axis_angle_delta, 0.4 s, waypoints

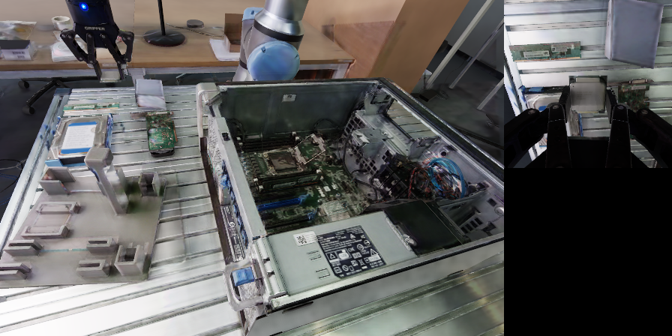R 394 65 113, 0 0 -100, -100 5 0, 44. Camera 267 689 418, -28 -63 -72, -95 28 12

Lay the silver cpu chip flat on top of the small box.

position: -7.7 -6.1 -2.2; rotation: 0.00 0.00 1.00 3.4; gripper: 0.4
